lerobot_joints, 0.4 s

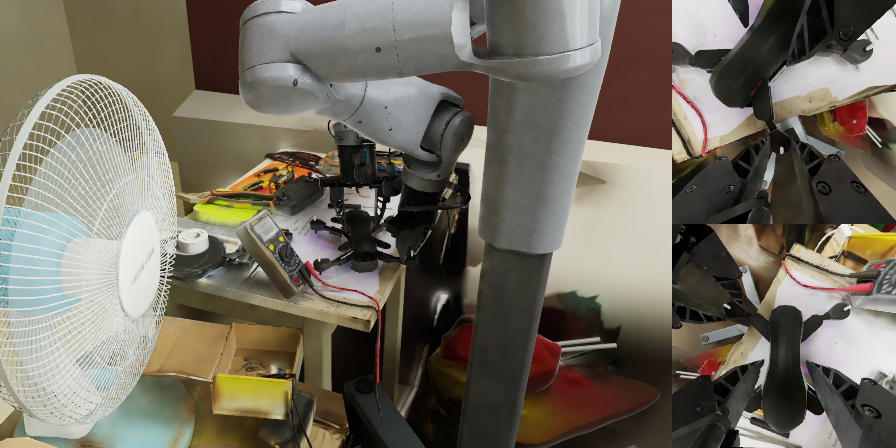R joints -29 -47 -4 -109 3 35 60, 271 -47 55, -12 23 -97, 89 45 0, 51. L joints 11 -79 38 -122 -145 -14 65, 167 -17 31, 13 -5 -99, -35 -94 0, 24. Camera -40 890 603, 31 -82 -48, -93 -36 0
{"right_j1.pos": -28.8, "right_j2.pos": -46.6, "right_j3.pos": -4.0, "right_j4.pos": -109.2, "right_j5.pos": 2.7, "right_j6.pos": 34.9, "right_j7.pos": 59.5, "right_grip.pos": 62, "left_j1.pos": 10.6, "left_j2.pos": -79.3, "left_j3.pos": 37.7, "left_j4.pos": -122.4, "left_j5.pos": -145.2, "left_j6.pos": -14.5, "left_j7.pos": 65.1, "left_grip.pos": 29}

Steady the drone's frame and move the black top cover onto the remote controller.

{"right_j1.pos": -26.0, "right_j2.pos": -44.3, "right_j3.pos": -2.5, "right_j4.pos": -111.2, "right_j5.pos": 4.2, "right_j6.pos": 35.4, "right_j7.pos": 61.8, "right_grip.pos": 48, "left_j1.pos": 10.6, "left_j2.pos": -79.3, "left_j3.pos": 37.7, "left_j4.pos": -122.3, "left_j5.pos": -145.2, "left_j6.pos": -14.5, "left_j7.pos": 65.1, "left_grip.pos": 19}
